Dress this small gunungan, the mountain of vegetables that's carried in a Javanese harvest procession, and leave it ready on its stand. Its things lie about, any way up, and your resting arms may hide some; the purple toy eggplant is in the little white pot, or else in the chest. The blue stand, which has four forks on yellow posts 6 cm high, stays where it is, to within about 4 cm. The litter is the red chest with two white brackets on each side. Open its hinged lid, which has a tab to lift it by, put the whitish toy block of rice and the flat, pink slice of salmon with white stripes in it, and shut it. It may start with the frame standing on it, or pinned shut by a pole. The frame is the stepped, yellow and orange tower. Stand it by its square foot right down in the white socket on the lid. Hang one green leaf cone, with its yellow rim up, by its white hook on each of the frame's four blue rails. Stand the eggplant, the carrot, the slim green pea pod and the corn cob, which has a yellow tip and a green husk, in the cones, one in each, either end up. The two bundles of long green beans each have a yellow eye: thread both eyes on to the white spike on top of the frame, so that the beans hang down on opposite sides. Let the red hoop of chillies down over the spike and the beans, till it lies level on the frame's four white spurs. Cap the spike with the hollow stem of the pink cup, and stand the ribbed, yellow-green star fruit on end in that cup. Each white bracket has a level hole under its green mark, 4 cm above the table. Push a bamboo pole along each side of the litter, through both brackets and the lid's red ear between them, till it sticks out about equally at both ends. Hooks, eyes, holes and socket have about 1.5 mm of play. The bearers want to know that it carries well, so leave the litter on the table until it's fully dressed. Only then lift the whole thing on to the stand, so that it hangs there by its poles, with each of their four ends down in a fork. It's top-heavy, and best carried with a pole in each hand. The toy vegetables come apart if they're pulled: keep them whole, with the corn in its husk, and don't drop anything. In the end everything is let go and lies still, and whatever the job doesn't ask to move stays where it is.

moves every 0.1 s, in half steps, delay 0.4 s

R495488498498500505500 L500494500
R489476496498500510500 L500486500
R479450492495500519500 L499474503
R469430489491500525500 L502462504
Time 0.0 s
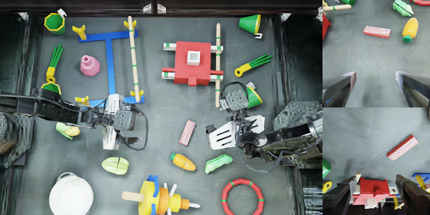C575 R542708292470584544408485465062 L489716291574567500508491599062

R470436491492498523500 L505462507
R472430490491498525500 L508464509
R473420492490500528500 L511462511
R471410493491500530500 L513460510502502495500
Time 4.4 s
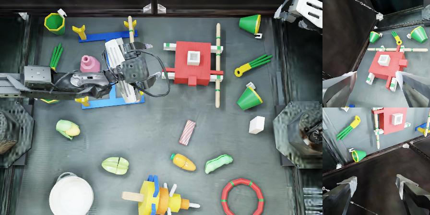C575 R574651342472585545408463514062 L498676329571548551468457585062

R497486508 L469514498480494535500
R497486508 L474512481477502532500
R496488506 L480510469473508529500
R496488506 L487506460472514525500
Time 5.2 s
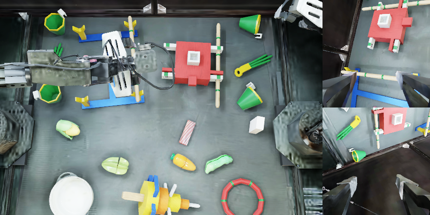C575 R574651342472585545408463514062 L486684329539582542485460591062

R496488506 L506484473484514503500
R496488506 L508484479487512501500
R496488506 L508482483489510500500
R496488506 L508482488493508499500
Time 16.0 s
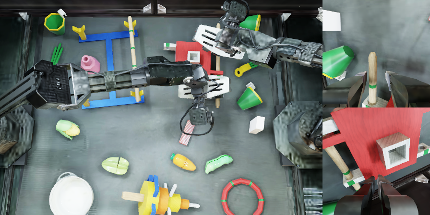C575 R536711354480590540409468527002 L546721317548588497588452497028

R502510499 L508496492
R502506499 L508498492
R500506500 L508496492
R500506500 L508496492
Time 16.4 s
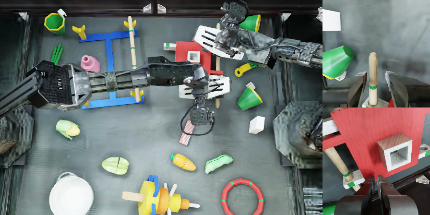C575 R536712353481590539409468527002 L546722317548588497588452497028

R500506500 L508496492
R500504500 L508496492
R500504500 L508496492
L508496492
L508496492
L507496495
L504498494
L504498494
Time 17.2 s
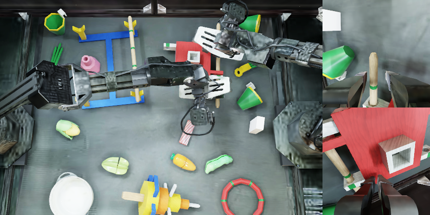C575 R536713353481590539409469527002 L547722317548588497588452497028

L504498494
L504498494
L504498494
L503498492
L503498492
L501500497
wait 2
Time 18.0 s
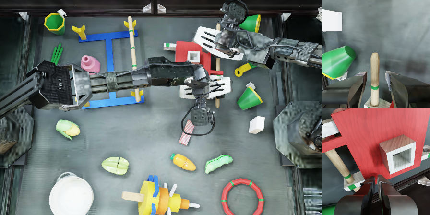C575 R536713353481590539409469527002 L547721317549587497587451497028

hold
L500500500500500500472
L500500500500500500472
L500500500500500500486
L501500502500500500491
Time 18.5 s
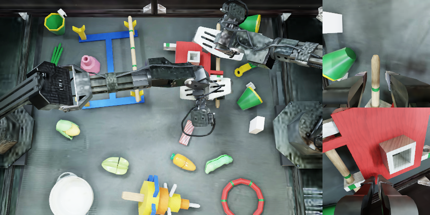C575 R536713353481590539409469527002 L547721316549587497587451496028

L501500502500500500491
L501500502500500500491
hold
hold
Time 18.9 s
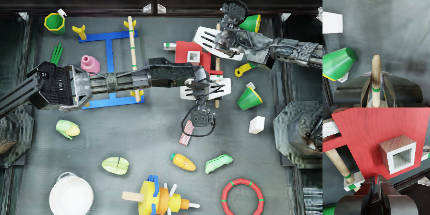C575 R536713353481590539409469527002 L547721316549587497587451496010

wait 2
R502504499
R501506497
R500506500 L499498487
R502506499 L499498472
R502504499 L497498458
R502504499 L495494448
R502504499 L495496437
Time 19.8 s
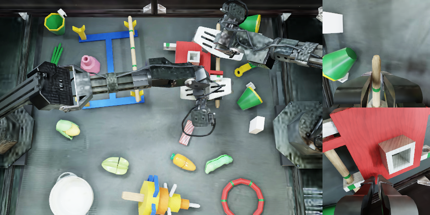C575 R536713353481590539409469528002 L548721316549587497587451496010

R502504499 L496496434
R504504498 L496492439
R504504498 L495494437
R504504498 L494494435
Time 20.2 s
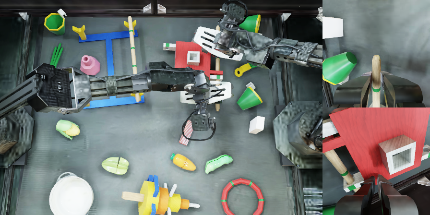C575 R536713354481590539409469528002 L548722311549587498587451496010

R504504498 L495494437
R504504498 L494494450
R504504498 L495492452
R501502497 L494492450
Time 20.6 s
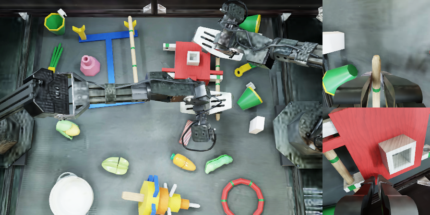C575 R536713354481590539409469527002 L547722305549587498587451496010

R504502498 L493492444
R504502498 L495492452
R504502498 L496490460
R504502498 L496490465
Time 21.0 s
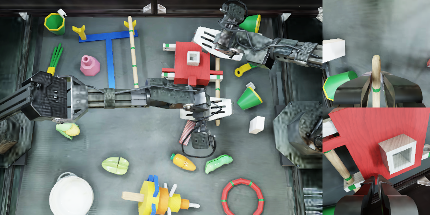C575 R536713354481590539409469527002 L547722301549587499587451496010

R501502497 L496490460
L494492457
L494492455
R504502498 L494490455
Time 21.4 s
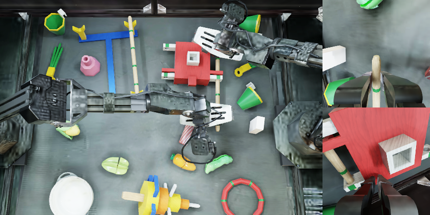C575 R536713354481590539409469527002 L547722298549587498587451496010

R504502498 L495492463
R502502499 L496492469
L494492472
L497490482
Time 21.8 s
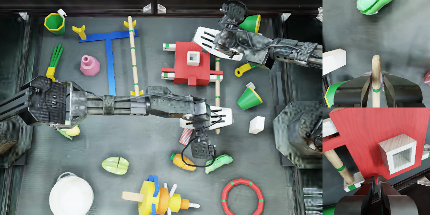C575 R536713354481590539409469527002 L547722295549587499587451496010

L497490482
L497488482
L497490482
L495490483
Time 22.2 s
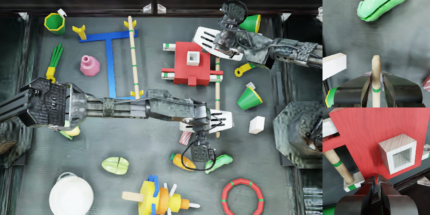C575 R536713354481590539409469527002 L547722293549587498587451496010

L497488482
L497490482
L497488482
L497488482
L497490482
L497490482
L496488465
L495486448497502499491
L494482435493502499491
L494474431489502500491
L493468444488500498491
L497460451488500498491
L496464450490498498491
L497468447493498499491
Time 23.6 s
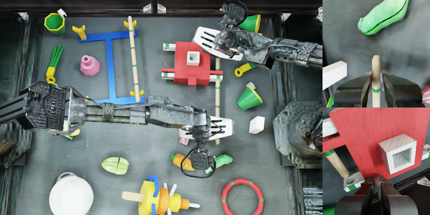C575 R536713354481590539409469527002 L546722285548588495588452496010

L499468442
L499470442
L499472442
L501472445
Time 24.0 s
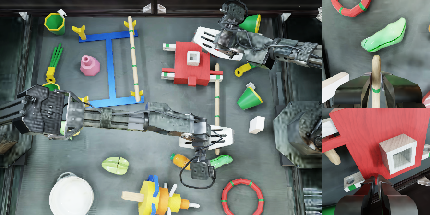C575 R536713354481590539409469527002 L546720278547588491588453499009

L500474465
L500476470
L502476473
L503474471
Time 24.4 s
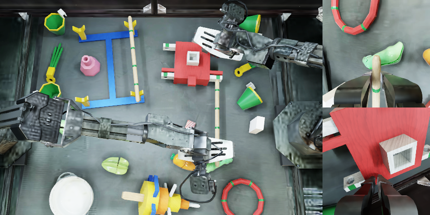C575 R536713354481590539409469527002 L545719269547588491588453499009

L502476475
L502478480
L504480483
L503480481
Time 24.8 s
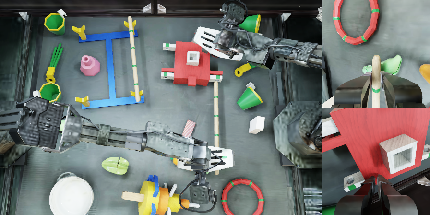C575 R536713354481590539409469527002 L545718265546588490588453500009

L502482480
L501484478
L501486482
L501488487
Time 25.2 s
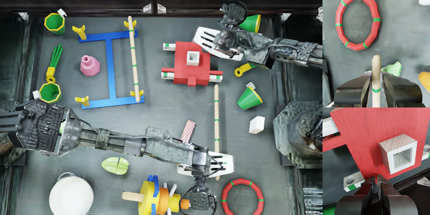C575 R536713354481590539409469527002 L545717261547588490588453500009

L502488495
L504488498
L504490498
L504488498
